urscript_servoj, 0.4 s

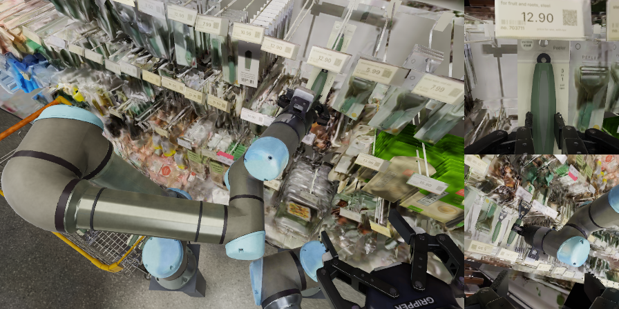R joints 108 -166 93 -89 -97 -11, -41 -135 1504, 93 18 -33, -26 94 -23, 88. L joints -1 -112 123 -166 -32 -201, 355 -174 1363, 84 -49 -22, -51 -86 -1, 26. Camera -153 29 1822, 56 1 -83, 4 -100 1
servoj([1.8847, -2.9001, 1.6259, -1.5450, -1.6949, -0.1963]) # right
rq_move(0) # right
servoj([-0.0119, -1.9483, 2.1487, -2.8981, -0.5593, -3.5148]) # left
rq_move(179) # left

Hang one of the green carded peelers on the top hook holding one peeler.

servoj([0.0352, -1.9047, 2.1402, -2.9645, -0.6023, -3.4788]) # left
rq_move(255) # left
